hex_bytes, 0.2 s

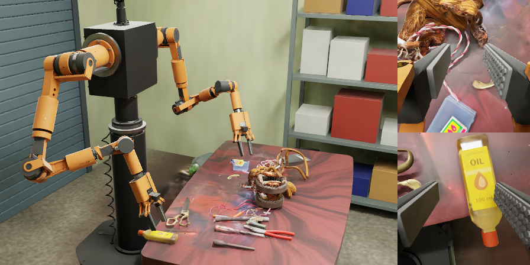R -147 891 1459, 36 92 -18, -48 2 -88, 59. L 220 810 1948, 18 84 -52, -94 0 -33, 37. Camera 939, 0 34 94, 100 0 0

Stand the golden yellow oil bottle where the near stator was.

79B8DC7998A08346332B18008008008008008007B7
